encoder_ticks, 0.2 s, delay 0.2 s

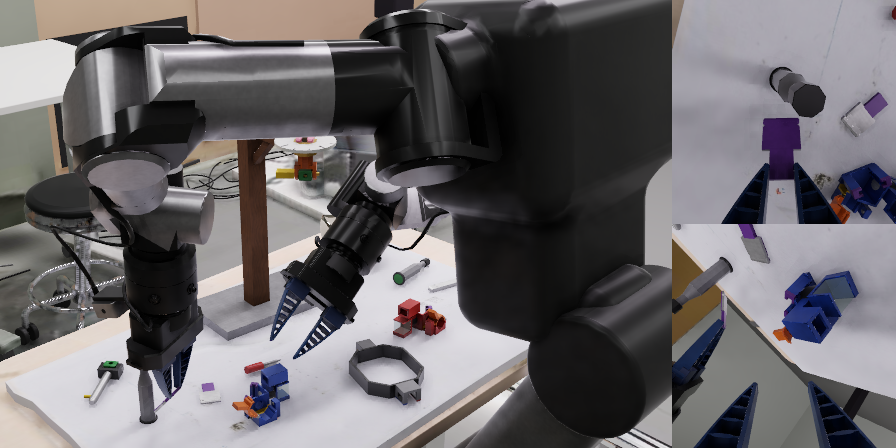R joints -32 -21 44 -81 -82 52 -30, 284 134 103, -8 84 -53, -61 -46 -64, 38. L joints -69 77 -98 -106 73 38 19, 337 295 81, 16 -8 -98, 29 -95 12, 17. Camera -554 884 768, 65 -65 -40, -71 -70 0
1684,1805,2549,1127,1111,2640,1707,38,1262,2926,929,842,2879,2480,2269,17

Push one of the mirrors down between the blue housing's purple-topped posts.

1678,1820,2552,1147,1107,2638,1681,39,1237,2877,950,913,3046,2547,2324,0
